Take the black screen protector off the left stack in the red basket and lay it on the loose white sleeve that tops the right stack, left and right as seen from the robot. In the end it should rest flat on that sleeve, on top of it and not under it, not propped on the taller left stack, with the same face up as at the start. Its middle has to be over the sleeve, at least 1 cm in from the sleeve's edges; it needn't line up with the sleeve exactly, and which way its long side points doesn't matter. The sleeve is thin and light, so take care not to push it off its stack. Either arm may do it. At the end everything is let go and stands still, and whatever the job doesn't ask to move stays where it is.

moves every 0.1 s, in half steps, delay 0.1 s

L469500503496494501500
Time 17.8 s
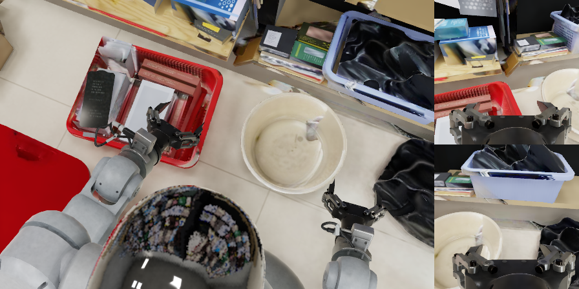C573 R582832323522559578596499473097e544779176 L482830367543557570584502447096e405778236

L438500507490486502500
L431498510490484502500
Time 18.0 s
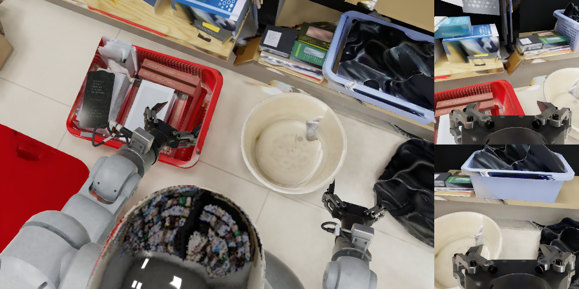C573 R582832323522559578596499473097e544779176 L476831368539560570587501450096e405778235

L433498509491484504500e465486509
L430502508489484504500e456482515
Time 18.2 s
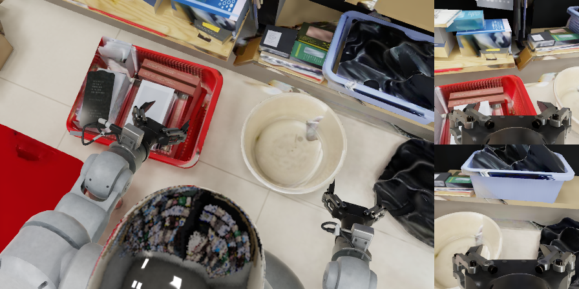C573 R582832323522559578596499473097e544779176 L470831369535562570590500456096e402777236

L434502506491488504500
L435502508490486502500
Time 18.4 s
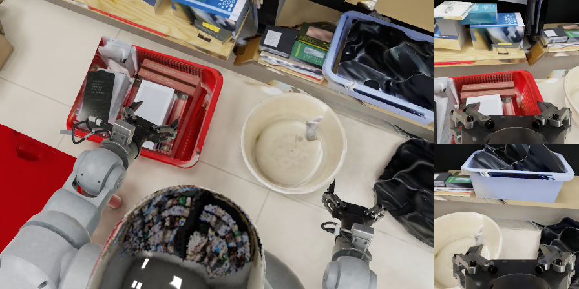C573 R582832323522559578596499473097e544779176 L463831370531565569592499460096e399776237

L428506507488484502500e472488511
L433504509491484504500e446476527
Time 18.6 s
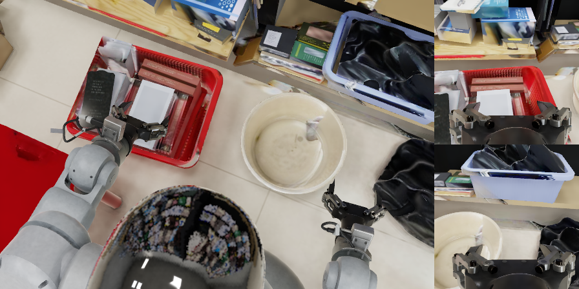C573 R582832323522559578596499473097e544779176 L456832370527569568594498465096e397774238

L431508510491486505500
L432512507489486504500
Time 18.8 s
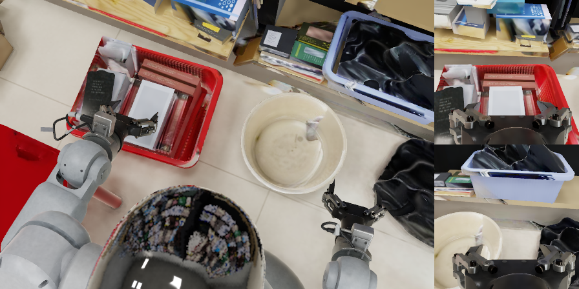C573 R582832323522559578596499473097e544779176 L450832371522571567595498470096e391772241

L431514505489486504500e442466533
L431514505489486504500
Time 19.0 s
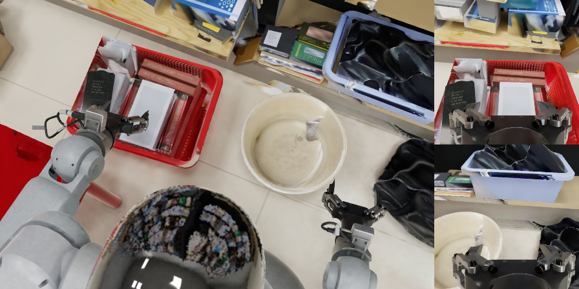C573 R582832323522559578596499473097e544779176 L443833372518574565597498475096e386769244

L431516505489484504500
L435516508491486504500
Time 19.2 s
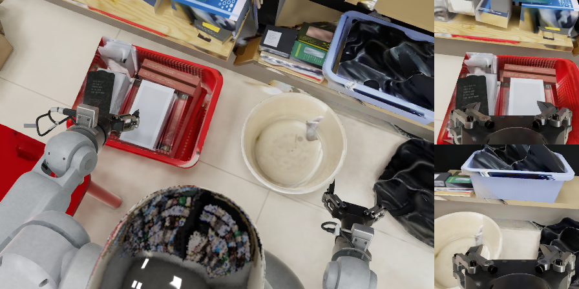C573 R582832323522559578596499473097e544779176 L436835373513577563598498481096e382767246

L461512504494492502500
L467510502494492502500e470474522
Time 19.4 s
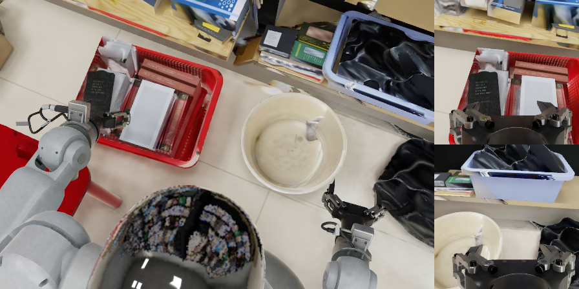C573 R582832323522559578596499473097e544779176 L431836373511578562599499484096e380765248

L468510500494492502500e463470527
L465510503495494504500
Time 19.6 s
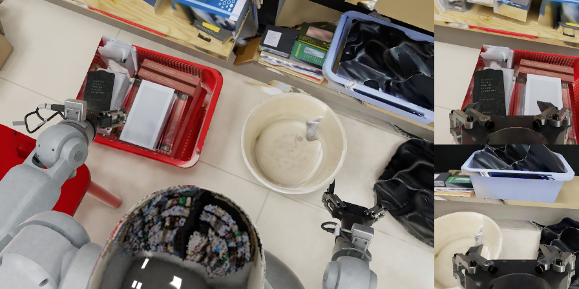C573 R582832323522559578596499473097e544779176 L428836374508579561599499487096e378763250

L476512499494496502500
L479508502496496501500e474474521
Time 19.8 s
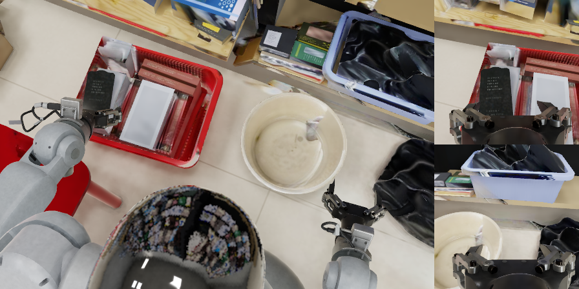C573 R582832323522559578596499473097e544779176 L426838373507580559599500489096e375761252

L482504503498496501500e464464529
L480508499496496501500
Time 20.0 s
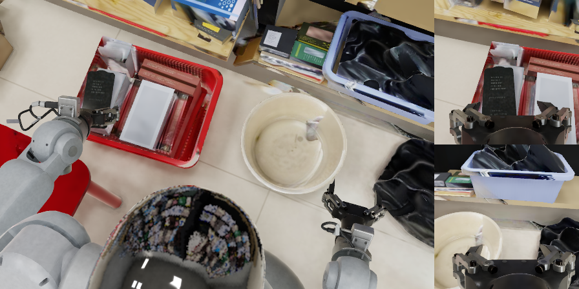C573 R582832323522559578596499473097e544779176 L424837374506580559600500490096e373759254

L484510498
L483506500498496501500e475470525
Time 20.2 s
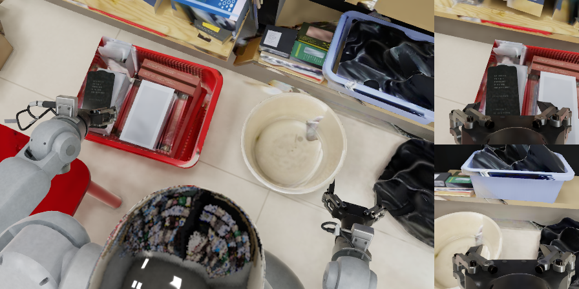C573 R582832323522559578596499473097e544779176 L423839374505581558600500491096e371756256

L486502501e466460535
L492504497
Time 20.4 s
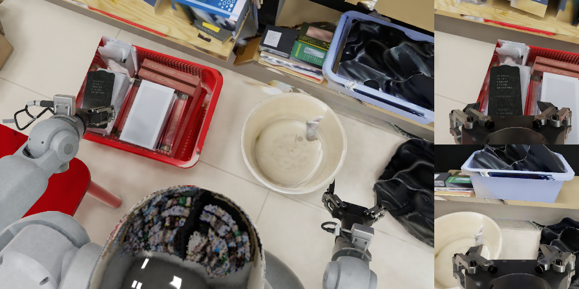C573 R582832323522559578596499473097e544779176 L421838375505581558600500493096e369754258

L499506496
L499504498
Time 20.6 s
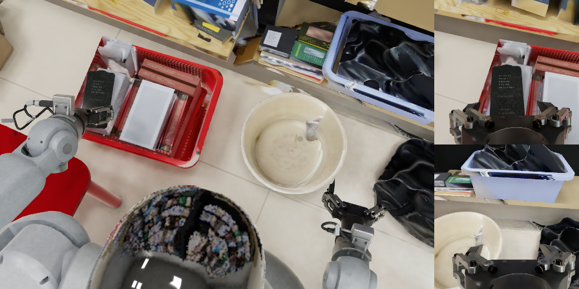C573 R582832323522559578596499473097e544779176 L421839374504581558600500492096e368752259

hold
hold
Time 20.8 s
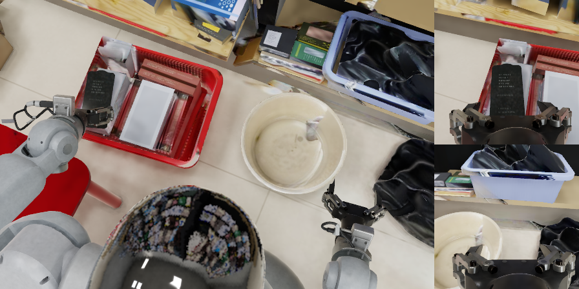C573 R582832323522559578596499473097e544779176 L421839374504581558600500493096e368753260

hold
L501516523489500500500
L502532544480502499500
L497536546481502501491e498494595
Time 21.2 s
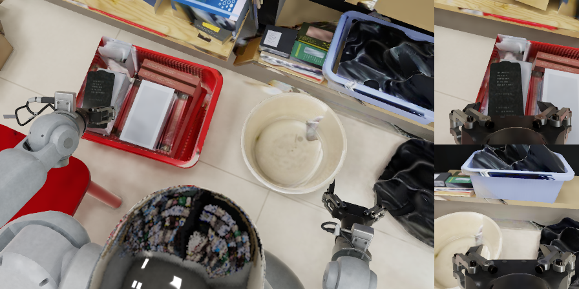C573 R582832323522559578596499473097e544779176 L422842378505585552600499492096e368754266

L494546524479502502491e494480588
L492542507486502503493
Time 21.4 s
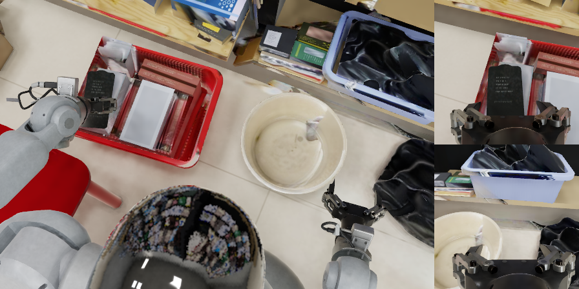C573 R582832323522559578596499473097e544779176 L422846381506589545600498491089e369753274

L494532502
L499524496e490478525
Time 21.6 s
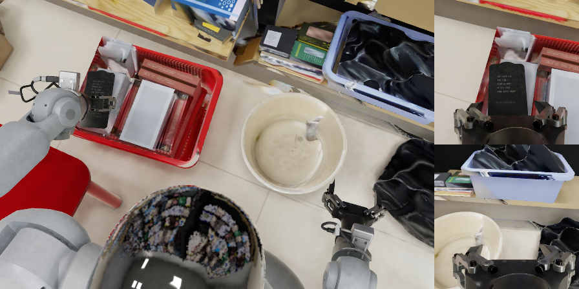C573 R582832323522559578596499473097e544779176 L421849381505590543600498491088e368752278

L498516501e484466532
L496510501
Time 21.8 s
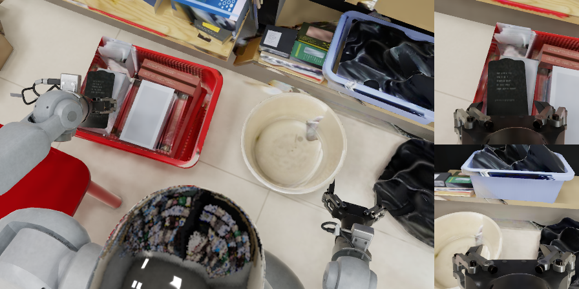C573 R582832323522559578596499473097e544779176 L421851381505590544600499491088e367750280

L501510497
L502506499e490472525
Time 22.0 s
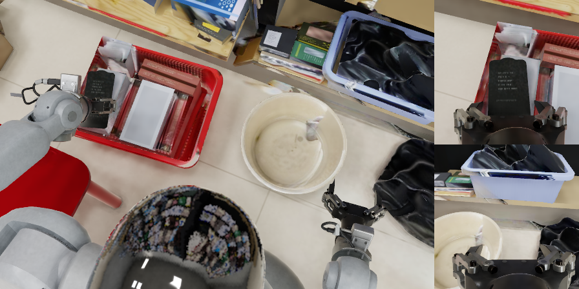C573 R582832323522559578596499473097e544779176 L421852381505590543600499491088e367748282

L502506499e487464533
L497502499501502502468
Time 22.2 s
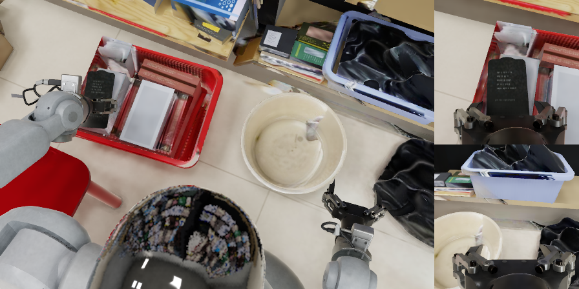C573 R582832323522559578596499473097e544779176 L421852381505590544600499491088e366746284

L500504496500502500468
L497504497498500501476
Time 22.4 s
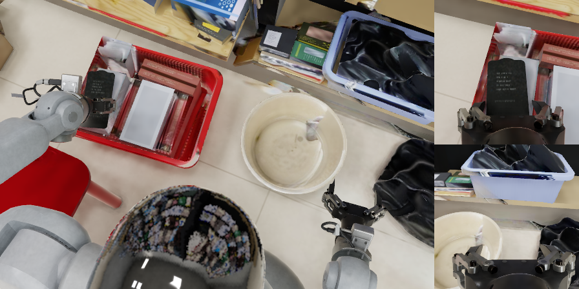C573 R582832323522559578596499473097e544779176 L422852382506589544600498491072e365744286

L494506496498500501485
L496506495498500501485
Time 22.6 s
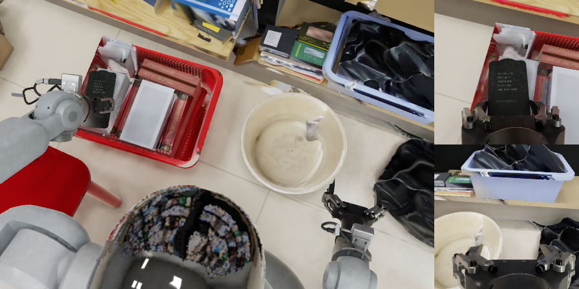C573 R582832323522559578596499473097e544779176 L422852382506590544600498491072e365744286

L496506495498500501485
L496484495
L496464495
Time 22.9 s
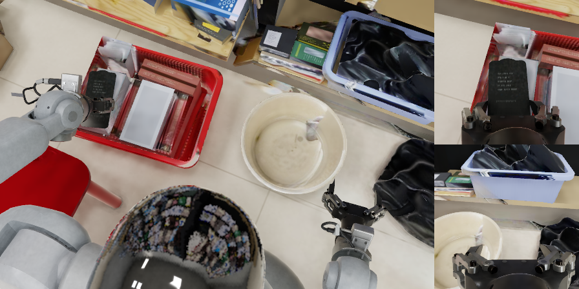C573 R582832323522559578596499473097e544779176 L421851381505590543600498491072e365743286

L502470499
L508484503e494480513
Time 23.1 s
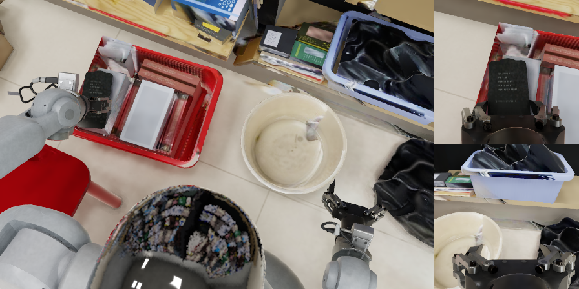C573 R582832323522559578596499473097e544779176 L421848381505590543600499491072e364741286

L506498500e495486510
L506496504
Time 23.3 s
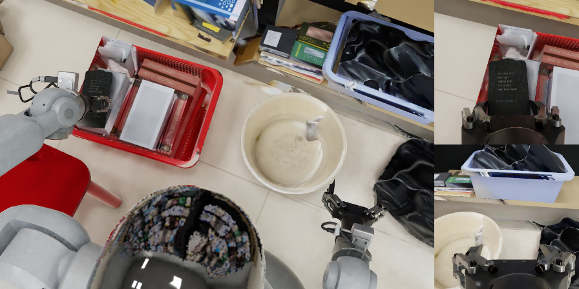C573 R582832323522559578596499473097e544779176 L420848381505590543600499491072e363740287

L508494503
L505494502
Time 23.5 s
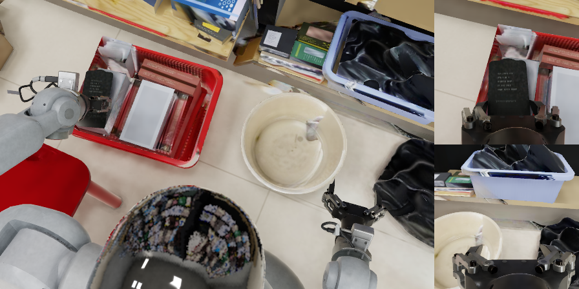C573 R582832323522559578596499473097e544779176 L421848381505590543600499491072e363739287

L505496502
hold
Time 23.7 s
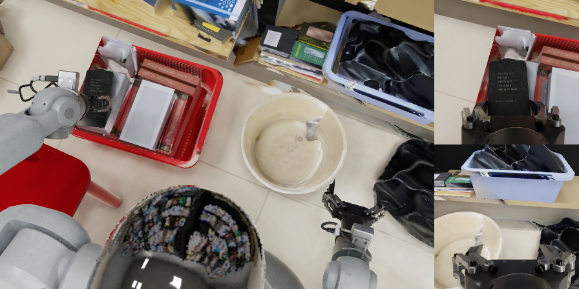C573 R582832323522559578596499473097e544779176 L421847381505590543600498491072e363739287

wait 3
L530500495502508499490
L560500488503516501490
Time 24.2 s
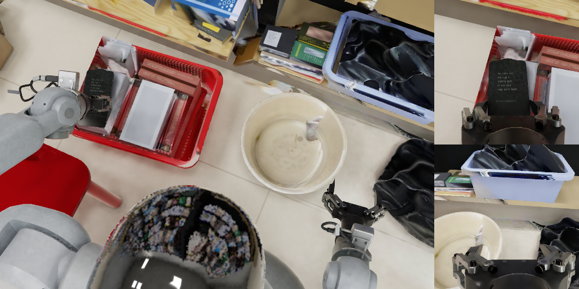C573 R582832323522559578596499473097e544779176 L423847381506590544599498489072e364740288

L553500486500514500490
L553500486500510500490e508500525
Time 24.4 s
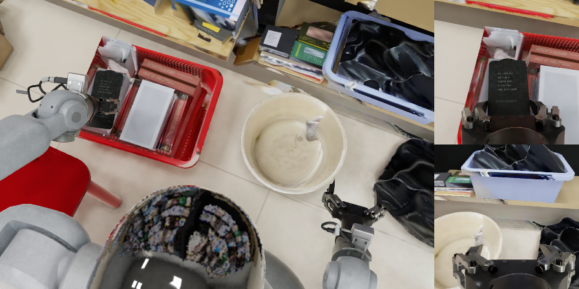C573 R582832323522559578596499473097e544779176 L429848379509590543599498484072e365741289

L560502488501512502490e512504530
L573504482500516500490
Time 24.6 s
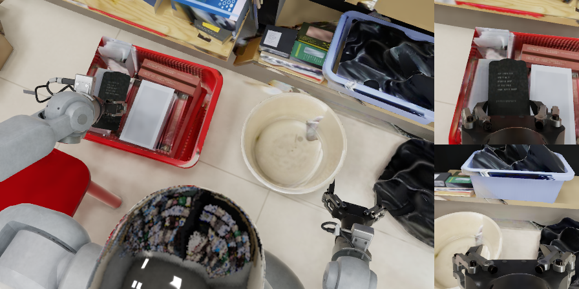C573 R582832323522559578596499473097e544779176 L435848378510590543598499480072e366742291

L569512484500516500490
L563518484500514500490
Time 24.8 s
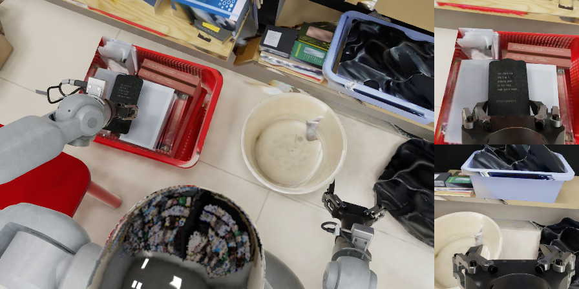C573 R582832323522559578596499473097e544779176 L442848377513590543597499474072e368745292

L551518487500512500490e518514525
L534514493501508502490e512498530
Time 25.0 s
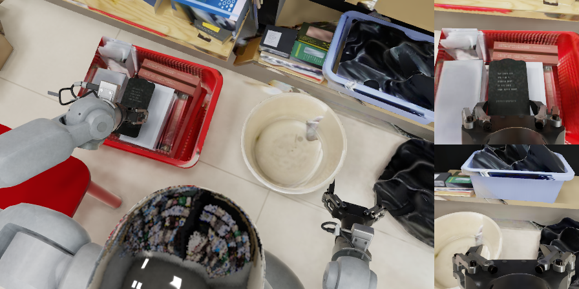C573 R582832323522559578596499473097e544779176 L448850375515590542595498470072e369747294

L520516496
L518520495
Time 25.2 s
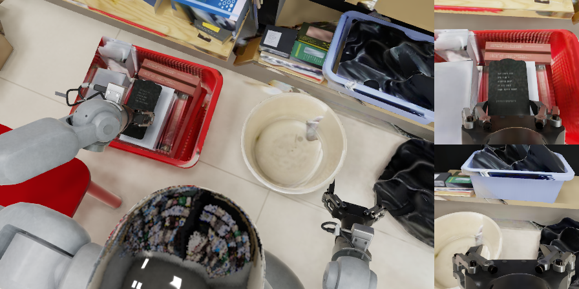C573 R582832323522559578596499473097e544779176 L450851375515590542595499469072e371748296

L514520497
L509516501e507500517
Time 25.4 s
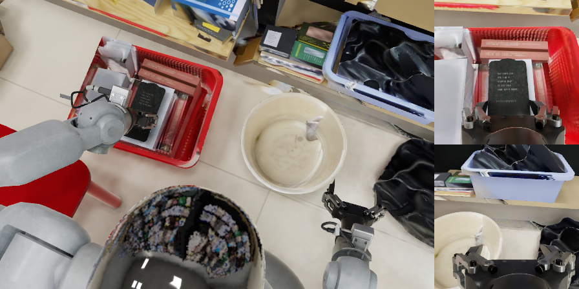C573 R582832323522559578596499473097e544779176 L452853374515590542595499469072e372749296

L504512500e504492520
L498512501
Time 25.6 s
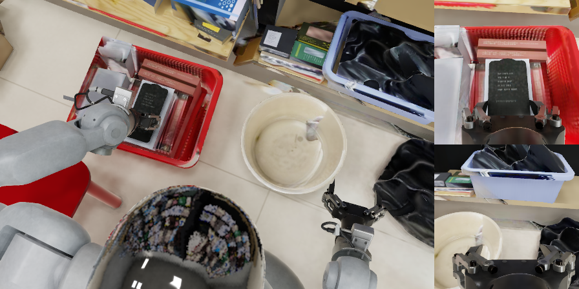C573 R582832323522559578596499473097e544779176 L453855374515589542595499469072e372749298

L497516499
L498518501
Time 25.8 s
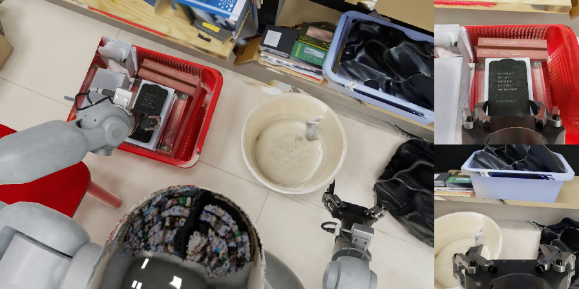C573 R582832323522559578596499473097e544779176 L453856374515590542595499469072e373749298

L498512501e502494512
L499506503e499490515
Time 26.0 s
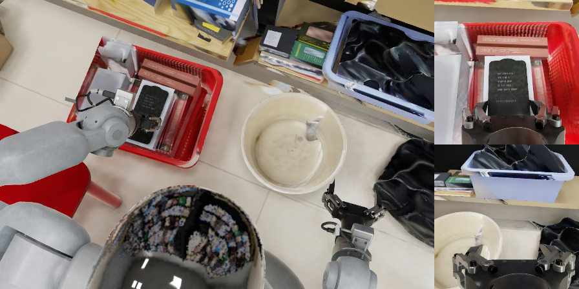C573 R582832323522559578596499473097e544779176 L453857374515590542595499469072e373749299

L496502501
hold
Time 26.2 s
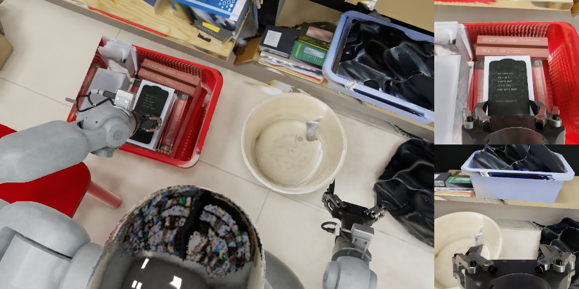C573 R582832323522559578596499473097e544779176 L453857374515590542595499469072e373748300

hold
hold
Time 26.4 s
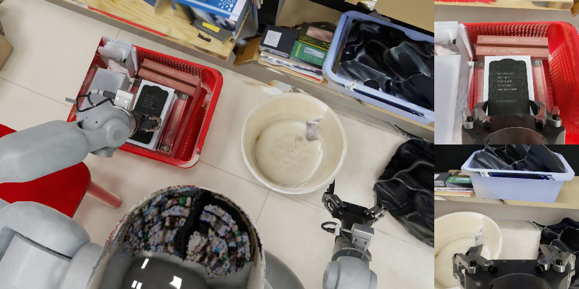C573 R582832323522559578596499473097e544779176 L453858374515590542595499469072e373748300

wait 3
L500500500500500500516
L500500500500500500516
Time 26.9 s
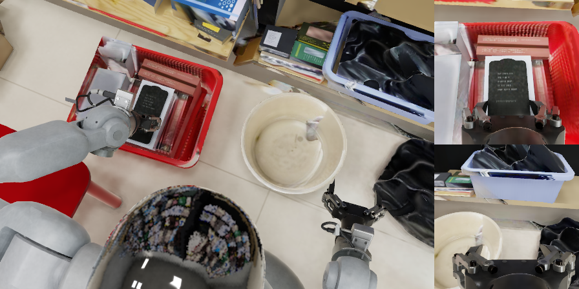C573 R582832323522559578596499473097e544779176 L453858374515590542595499469073e373748300

L500498500500500500516
L500496500500500500506
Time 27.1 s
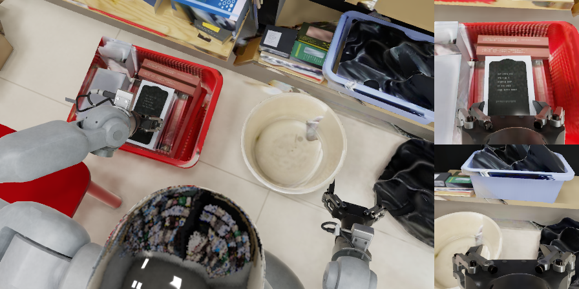C573 R582832323522559578596499473097e544779176 L453858374515590542595499469087e373748300

L499474498500500500506e490474513
L500452494500500500505e484460513
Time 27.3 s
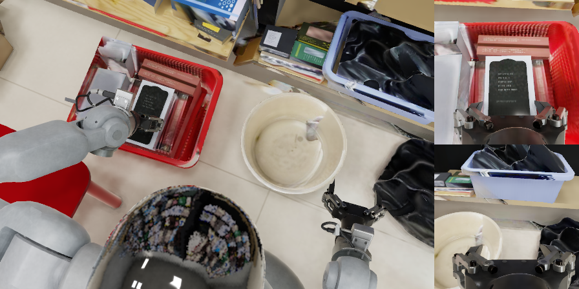C573 R582832323522559578596499473097e544779176 L452856373514590541595499469089e372746301

L500426489500502500507
L502416478499502498505
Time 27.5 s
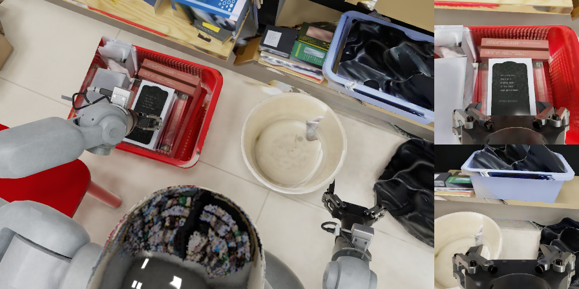C573 R582832323522559578596499473097e544779176 L451850372514590541595499469093e370741302

L501444487
L505480492
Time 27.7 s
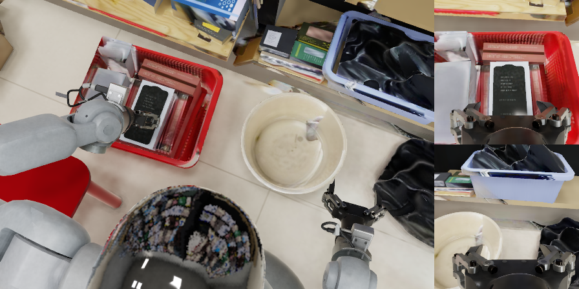C573 R582832323522559578596499473097e544779176 L451843371515590542595499469096e368737302

L504500494
hold
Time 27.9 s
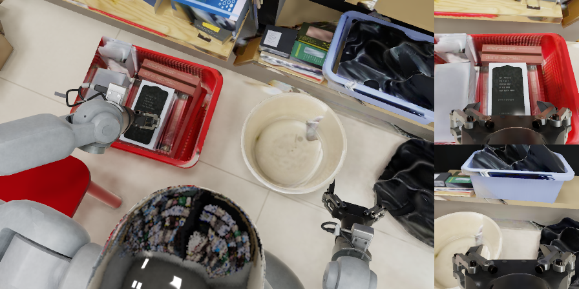C573 R582832323522559578596499473097e544779176 L451843371515590541595499469096e367736302

hold
hold
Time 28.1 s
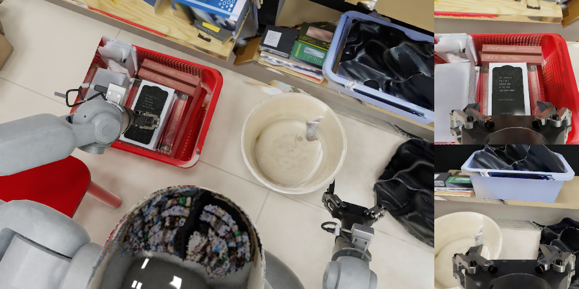C573 R582832323522559578596499473097e544779176 L451843371515590541595499469096e367736302

hold
hold
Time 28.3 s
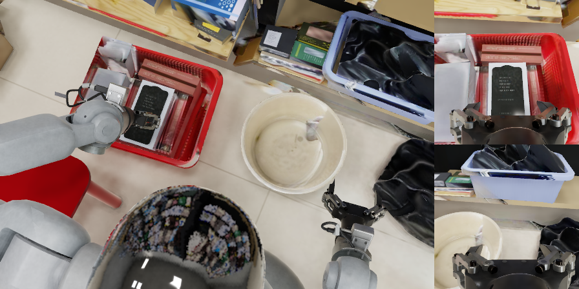C573 R582832323522559578596499473097e544779176 L451843371515590541595499469096e367736302

hold
hold
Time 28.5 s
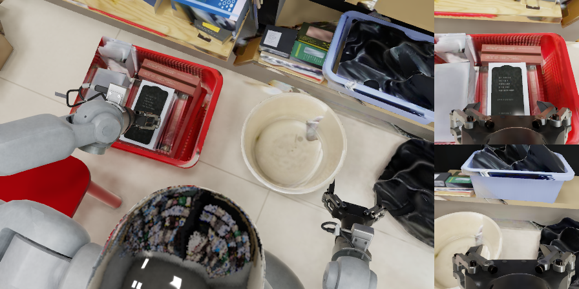C573 R582832323522559578596499473097e544779176 L452843371515590541595499469096e367736302

hold
hold
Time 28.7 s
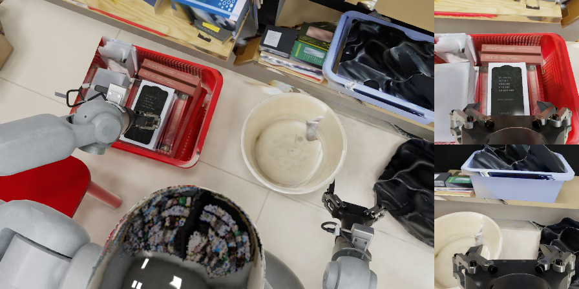C573 R582832323522559578596499473097e544779176 L452843371515590541595499469096e367736302

hold
hold
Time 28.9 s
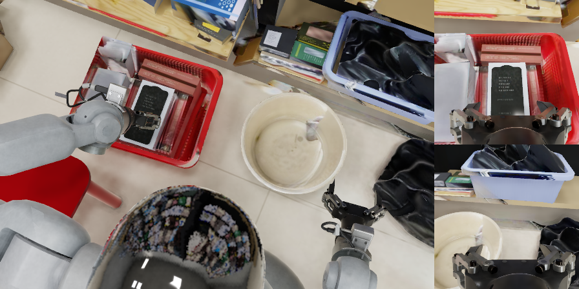C573 R582832323522559578596499473097e544779176 L452843371515590541595499469096e367736302

hold
hold
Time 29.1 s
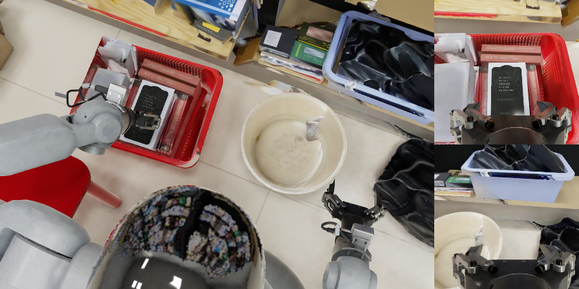C573 R582832323522559578596499473097e544779176 L452843371515590541595499469096e367736302

done
